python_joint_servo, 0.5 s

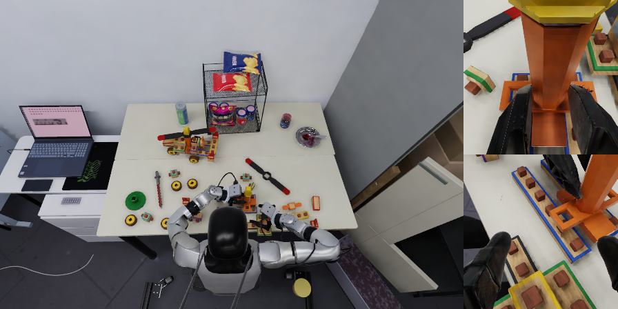R joints -6 -98 42 -32 58 -9 16, 204 -127 88, 40 72 -57, 87 -49 0, 69. L joints -52 30 -48 5 -30 25 -44, 281 -74 74, 2 -88 -48, -100 -2 -1, 28. Camera -157 8 1169, 53 -2 -85, -1 -100 2
right.servo_j([-0.113, -1.708, 0.734, -0.565, 1.017, -0.155, 0.280])
right.gripper.move(0.069)
left.servo_j([-0.900, 0.522, -0.835, 0.088, -0.527, 0.443, -0.772])
left.gripper.move(0.028)

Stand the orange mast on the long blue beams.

right.gripper.move(0.070)
left.servo_j([-0.888, 0.502, -0.851, 0.152, -0.502, 0.381, -0.789])
left.gripper.move(0.000)
